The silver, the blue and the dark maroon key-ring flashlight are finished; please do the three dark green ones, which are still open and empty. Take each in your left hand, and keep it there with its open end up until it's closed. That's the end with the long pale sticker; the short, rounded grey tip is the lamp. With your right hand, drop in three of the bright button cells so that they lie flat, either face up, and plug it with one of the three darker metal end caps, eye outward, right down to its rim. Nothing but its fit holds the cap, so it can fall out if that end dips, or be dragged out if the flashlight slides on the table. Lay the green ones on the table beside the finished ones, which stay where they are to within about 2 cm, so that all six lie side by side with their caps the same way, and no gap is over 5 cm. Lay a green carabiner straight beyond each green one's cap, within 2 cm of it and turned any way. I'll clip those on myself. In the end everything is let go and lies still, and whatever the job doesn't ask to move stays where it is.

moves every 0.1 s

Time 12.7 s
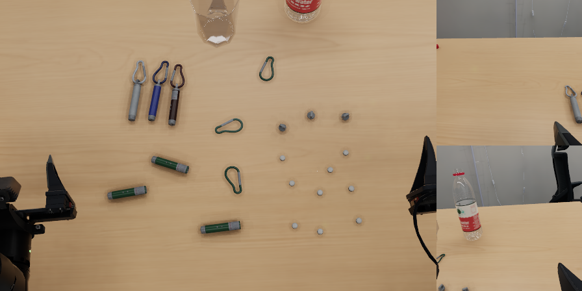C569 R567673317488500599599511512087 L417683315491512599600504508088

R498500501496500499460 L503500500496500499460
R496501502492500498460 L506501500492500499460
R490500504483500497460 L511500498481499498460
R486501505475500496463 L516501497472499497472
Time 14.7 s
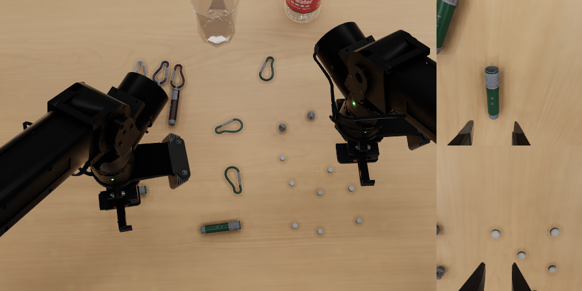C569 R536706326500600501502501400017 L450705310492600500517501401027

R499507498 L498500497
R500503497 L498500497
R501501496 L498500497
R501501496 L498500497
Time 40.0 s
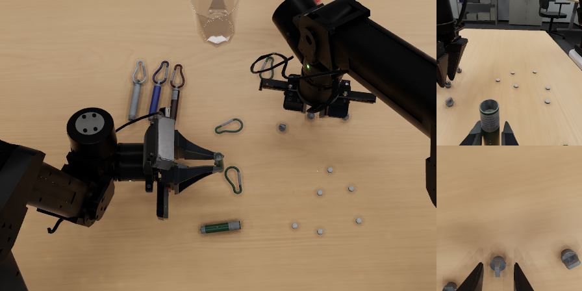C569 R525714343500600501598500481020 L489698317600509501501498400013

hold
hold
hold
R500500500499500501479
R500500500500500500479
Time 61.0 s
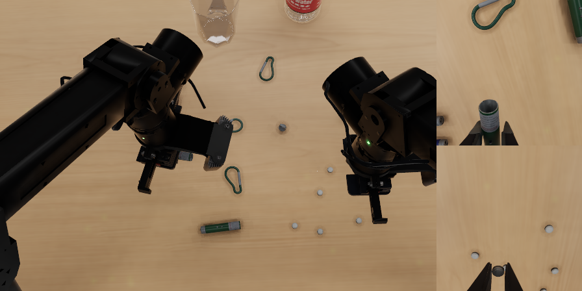C569 R539701312500600500501500400007 L472701321521598494475499403013

R494468500 L533495491487491451490
R489459500 L536493493489491449490
R471469501 L535489495492491448490
R457484502 L534487497494491447490
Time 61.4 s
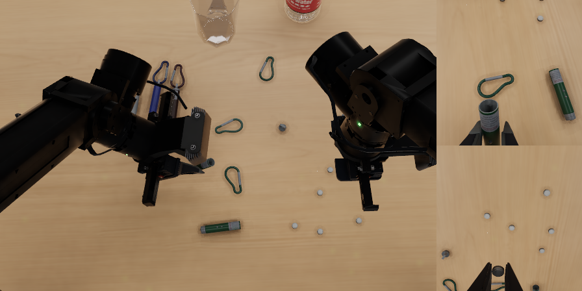C569 R530688313499600501502501400007 L483703317574566490488497401013

R444496505 L527485500496491448490
R440498508 L520483502498491449490
R439500508499503500493 L511482505501493461490
R440501508 L505480504502496472490
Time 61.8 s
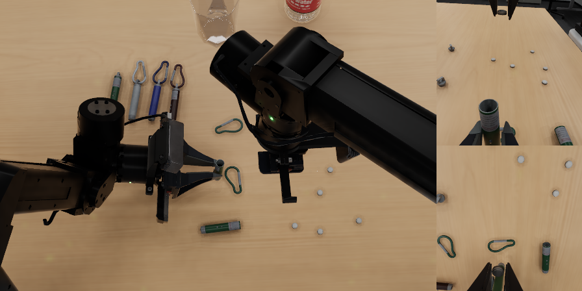C569 R505687316498600501502501400007 L489702316598519500501497400013

R445501507 L503481504503499484490
R451501505 L501487502502500493490
R470503503 L500493500502501497490
R486505501 L500497499
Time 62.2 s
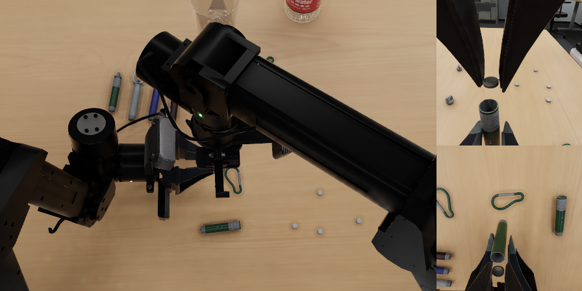C569 R488688318498600500501500400007 L489699317600509502502498400013

R497504500 L500497499
R499502500 L499497499
hold
hold
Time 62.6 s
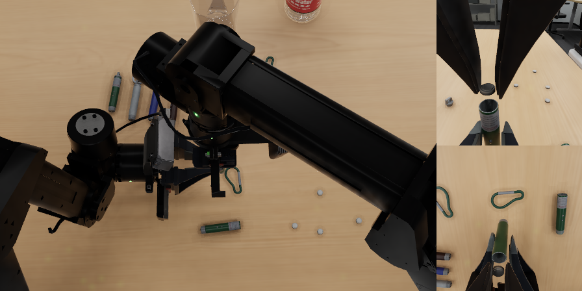C569 R487688318499600500500500400007 L489698317600509501501499400013

hold
hold
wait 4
R500503501
R500505501
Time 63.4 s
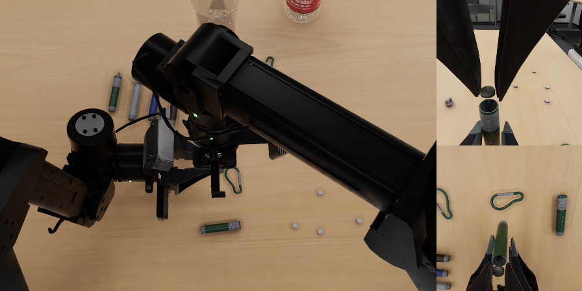C569 R487689318500600500500500400007 L489698317600508501501499400013

R500506501
R499506501
R499504501
hold
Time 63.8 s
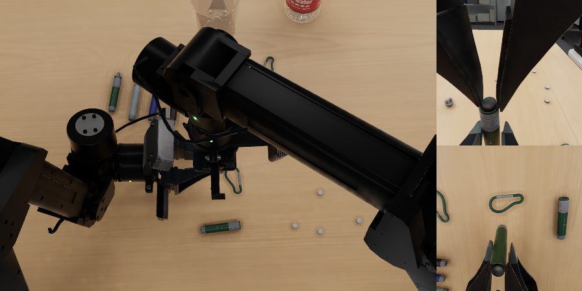C569 R487691318500600499500499400007 L489698317600508501501499400013

hold
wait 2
R501500501501499500514
R500500501501499500510
R500499500500500500506
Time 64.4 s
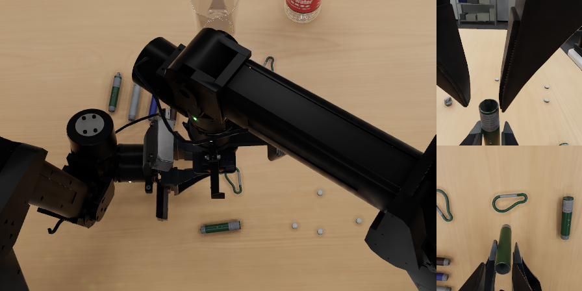C569 R487691318500600501500501400017 L489698317600509501501499400013

R500499498
hold
hold
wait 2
R500494500
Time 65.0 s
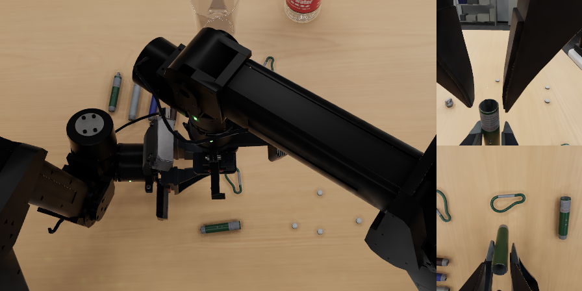C569 R487690318500600500500500400017 L489698317600508501501500400013

R500489500
R504492498
R507499495
R520500485
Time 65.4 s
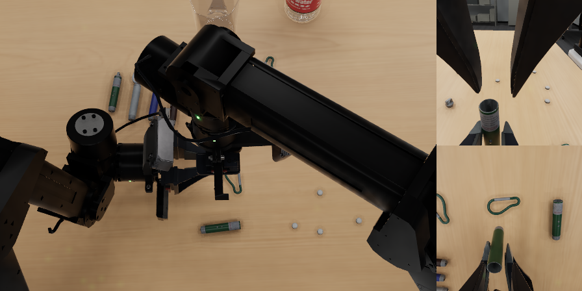C569 R490689316501600499500499400017 L489698317600508501501500400013

R530498478
R540505471
R545516468
R541534471
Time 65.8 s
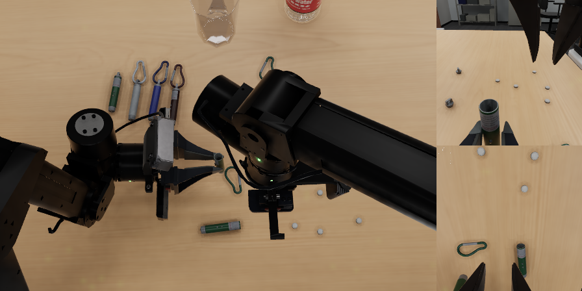C569 R508693303502600498500498400017 L489698317600508501501500400013

R535546475
R519548487
R507543497503500502500
R498532503503500502500
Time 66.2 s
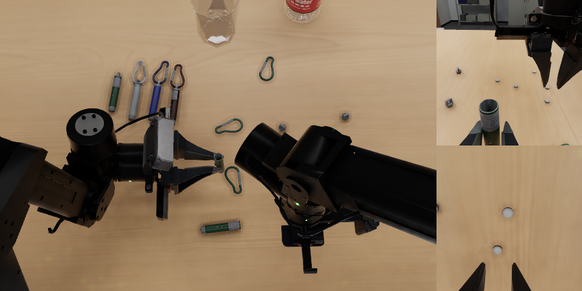C569 R516710297501600499500499400017 L489698317600508501501500400013

R497526504
R498517504
R499512503
R500506503
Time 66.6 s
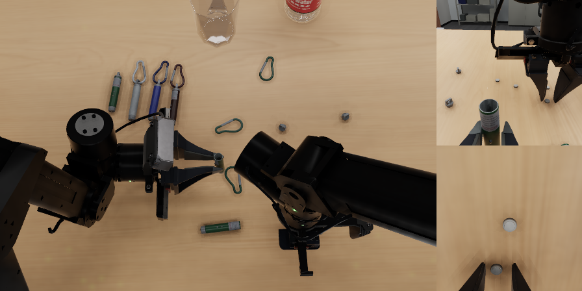C569 R516716297500600500500500400017 L489698317600508501501500400013

R501504502
R501502502
R501502502
R501502502
R501502502
R501502502
R501501502
R501501502
R501501501
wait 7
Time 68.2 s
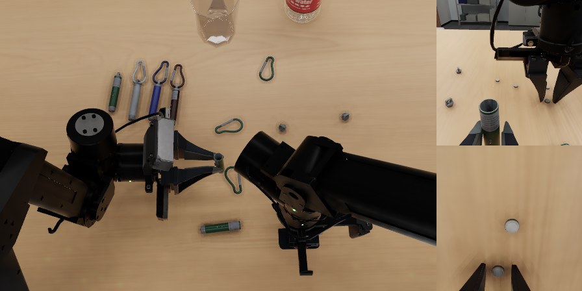C569 R516716297500600500500500400016 L489698317600508501501500400013

R501501501500500500483
R501501501500500500483
R500501500500500500493
R500501500500500500493
R500501500500500500493
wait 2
R501495500
R501490500
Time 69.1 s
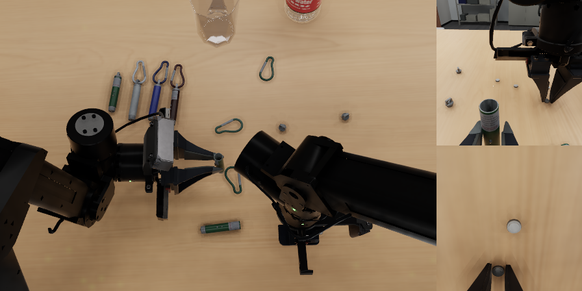C569 R516716298500600501500501400007 L489698317600508501501500400013

R498471501
R494453501
R481441509
R472439515
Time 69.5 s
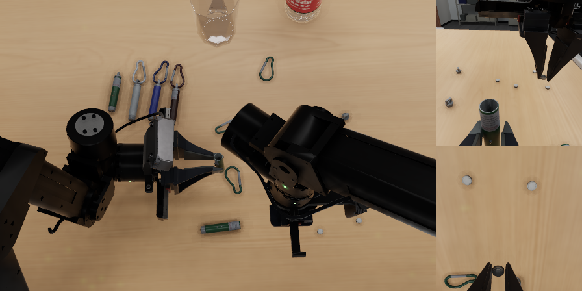C569 R510699304499600503501503400007 L489698317600508501501500400013

R462452523
R458465525497500499493
R460481524497500499493
R464490521497500500493
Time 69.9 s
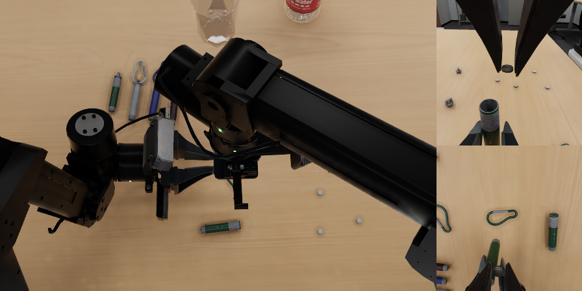C569 R492688316500600503501503400007 L489698317600508501501500400013

R478497511496500500493
R489500502497500500493
R496496496
R498494495
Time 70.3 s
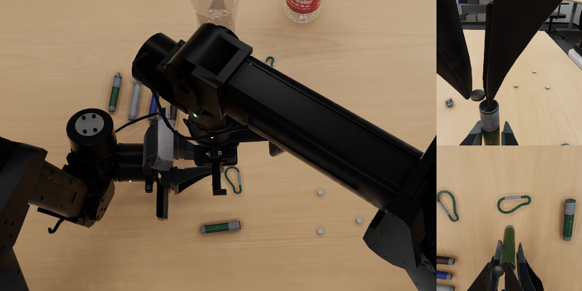C569 R488690319501600502501502400007 L489698317600508501501500400013

R499494494
R499495494
R499495494
R498495495
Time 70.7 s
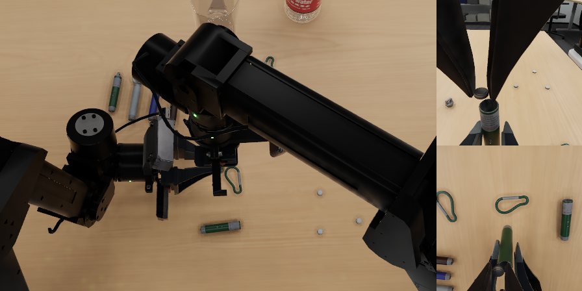C569 R488689319501600501501501400007 L489698317600508501501500400013

R499496496
R500497498
R500498499
hold
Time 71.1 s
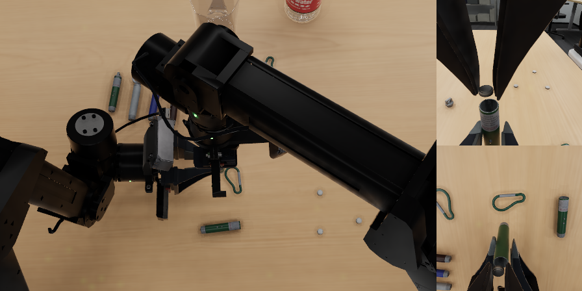C569 R488689318500600501501501400007 L489698317600508501501500400013

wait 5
R500502500
R499504500
R498506500
R498507501
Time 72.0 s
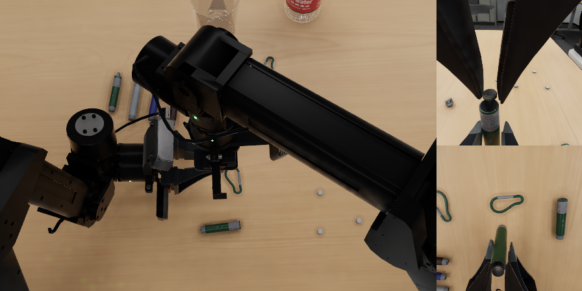C569 R488690318501600500501500400007 L489698317600508501501500400013

R498504501
R499501502
hold
hold
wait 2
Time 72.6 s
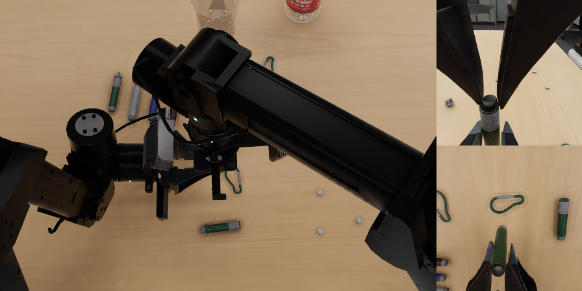C569 R488691318500600500501500400007 L489698317600508501501500400013

hold
hold
hold
R500500500500500500514
R500500500499500500510
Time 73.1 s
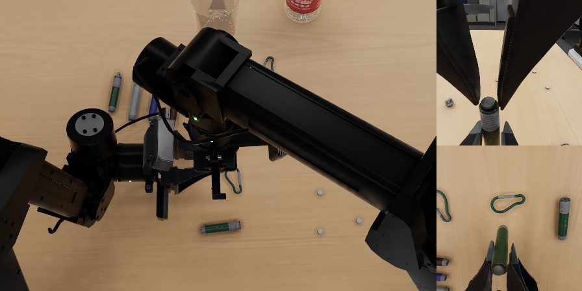C569 R488691318500600500501500400014 L489698317600508501501499400013

R500500500499500500506
hold
hold
hold
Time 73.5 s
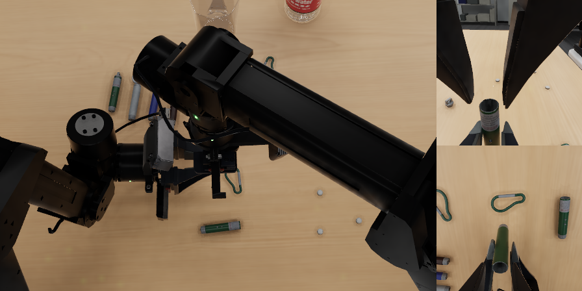C569 R488690318500600500501500400017 L489698317600508501501500400012

hold
hold
R500495500
R500489500
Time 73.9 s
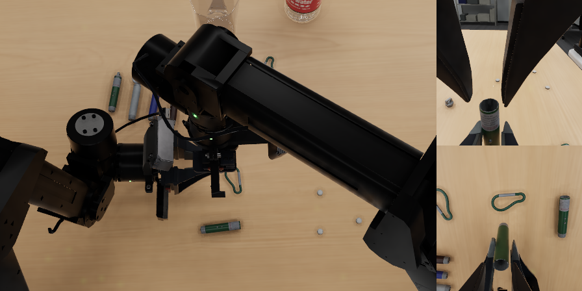C569 R487689318499600500501500400017 L489698317600508501501500400012

R504491498
R508498497
R525500494
R539497493
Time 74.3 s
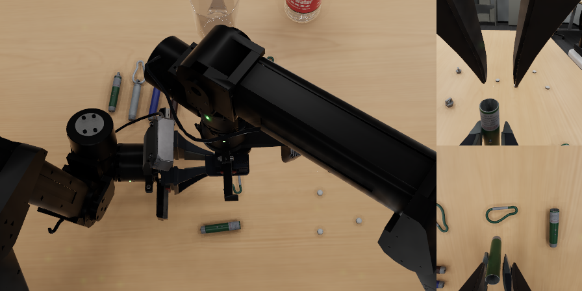C569 R494689316502600498500498400017 L489698317600508501501499400012

R552504492
R557515490502499502500
R556533490
R552546492503499502500
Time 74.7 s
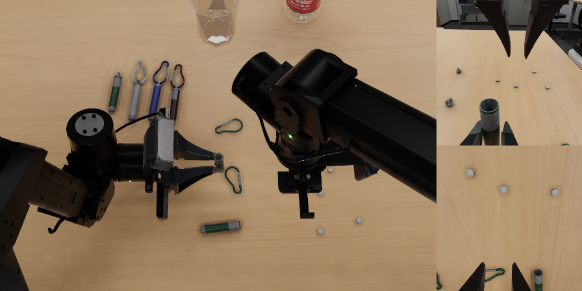C569 R518697311502600497499497400017 L489698317600508501501500400012

R536548497503499502500
R521543501503498502500
R506532504503498502500
R500524504503499502500
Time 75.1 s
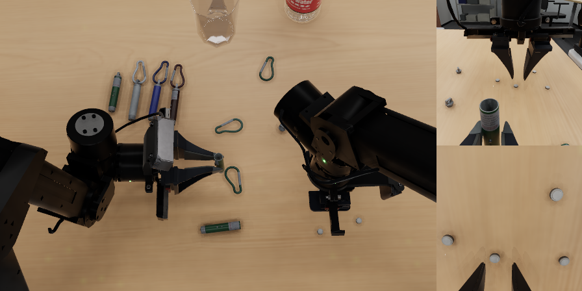C569 R527713310501600499500499400017 L489698317600508501501499400012

R498516504
R499511502
R499505502
R500503501
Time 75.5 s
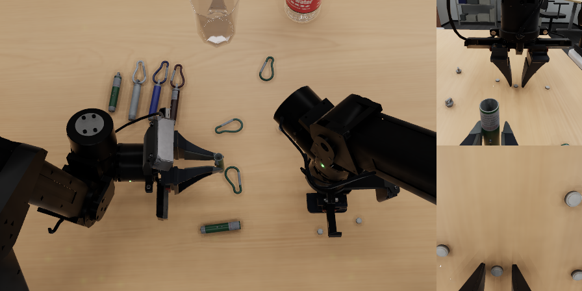C569 R526716310500600500500500400017 L489698317600508501501499400012

hold
hold
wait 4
R500501500500500500483
R500501500500500500483
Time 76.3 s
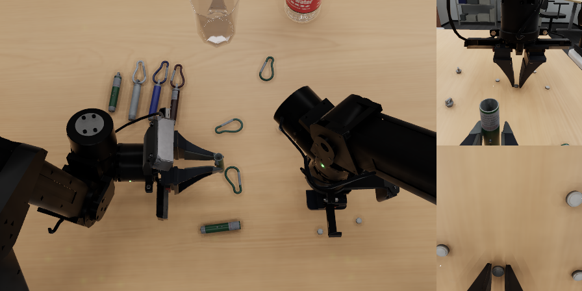C569 R526716310499600500500500400007 L489698317600508501501499400012

R501501500500500500493
R500501500500500500493
R500501501500500499493
R501501500
R501501500
R501493501
R501486501
R495465501
R490447501
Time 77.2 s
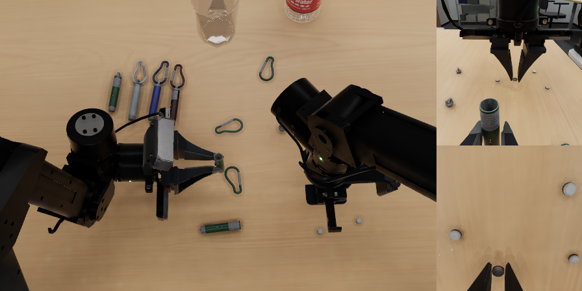C569 R525709312500600501501501400007 L489698317600508501501499400012

R472437503
R459439504
R446456505498501500493
R444471506497502499493
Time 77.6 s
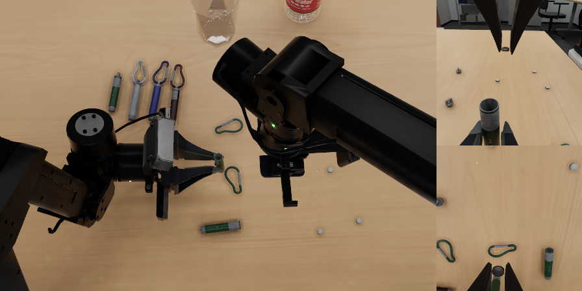C569 R506689316498600502502502400007 L489698317600508501501499400012

R447486506497502499493
R451493505
R469497501
R484499497
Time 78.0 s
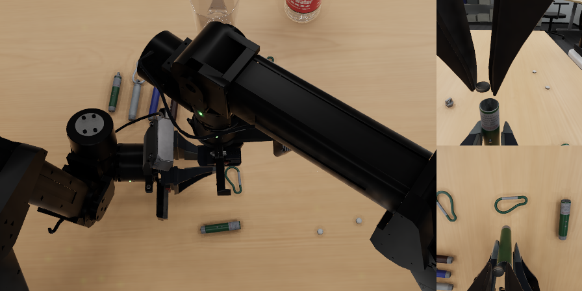C569 R488689319500600501501501400007 L489698317600508501501499400012

R496496497
R499495497
R501495496
R500495496
R500495496
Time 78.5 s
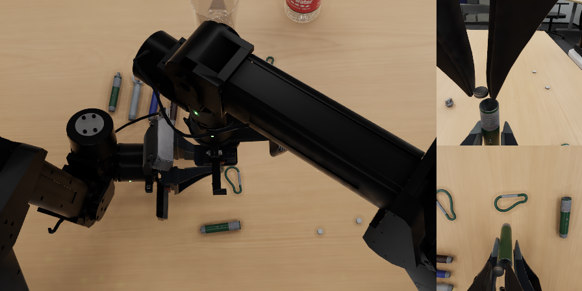C569 R488689319500600500501500400007 L489698317600508501501499400012

R500495496
R500496497
R500496499
R500497499
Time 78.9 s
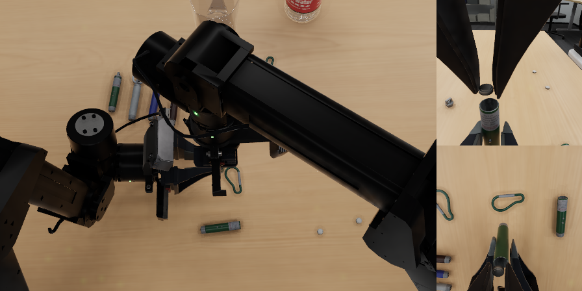C569 R488688318500600500500500400007 L489698317600508501501499400012

R500498500
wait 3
R499501500
R498504499
R498506500
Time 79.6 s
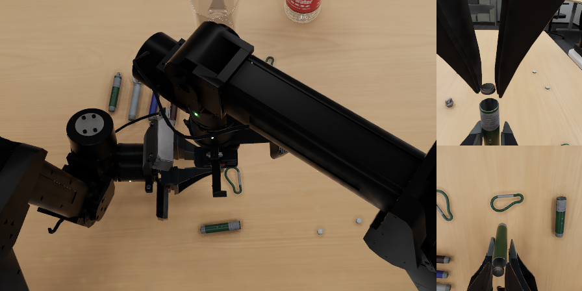C569 R488689318500600499500499400007 L489698317600508501501499400012

R498508500
R499505501
R499503501
hold
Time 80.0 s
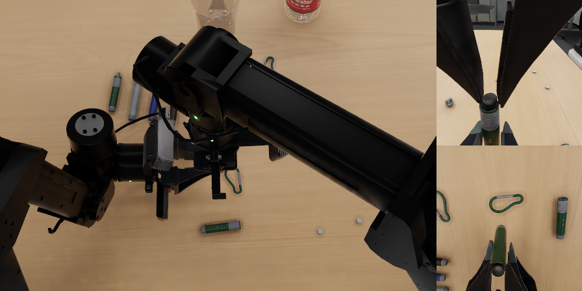C569 R488690318500600499501499400007 L489698317600508501501499400012

hold
hold
hold
R500500501501500500514
R500500501501500500513
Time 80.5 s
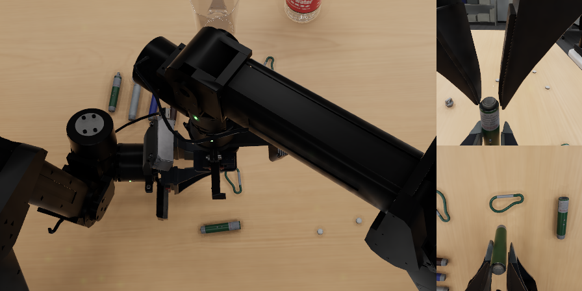C569 R488691318500600500500500400014 L489698317600508501501499400012

R500500501501500500510
hold
hold
hold
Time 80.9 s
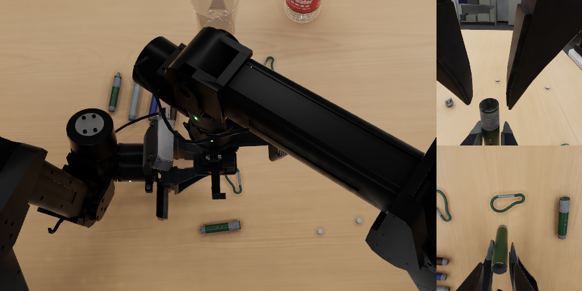C569 R488691318500600500501500400020 L489698317600508501501499400012

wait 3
R500494500
R500488499
R506491501499498500500
R511499503499497499500
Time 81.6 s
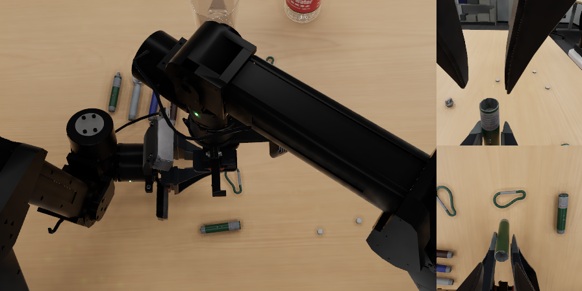C569 R488687318499600501501501400020 L489698317600508501501499400012

R528502512499493499500
R542500519500488500500
R554499525500485500500
R558500528500482500500
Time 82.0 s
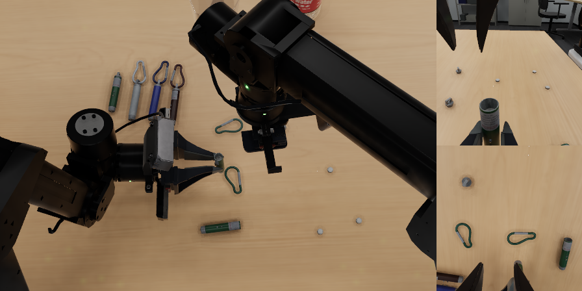C569 R506687326500600500513500401020 L489698317600508501501499400012

R559505527500480500500
R559509527500480500500
R557525527501480500500
R555540527501481501500
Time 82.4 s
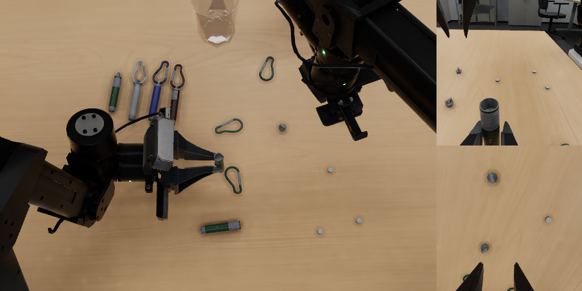C569 R529694336501600499533499406020 L489698317600508501501499400012

R540547522501484501500
R526546518501488501500
R509539510501492501500
R502532506500496501500
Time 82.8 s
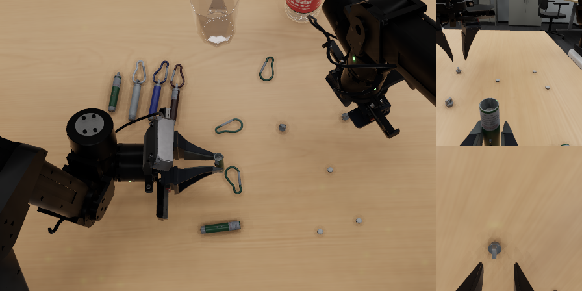C569 R539709341501600500544499410020 L489698317600508501501499400012

R498520504
R499514502
R499508501
R499505501
